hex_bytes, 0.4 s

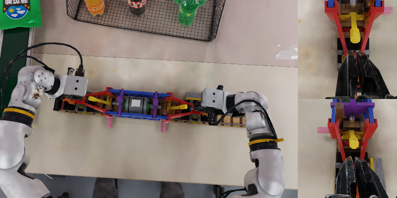R 138 755 179, -72 70 7, 9 -1 100, 3. L -199 749 211, 46 89 -2, -10 3 -99, 2. Camera 850, 0 97 26, 100 0 0

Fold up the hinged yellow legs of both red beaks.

7F97FB803800800800FB38078057FA800800800FB7
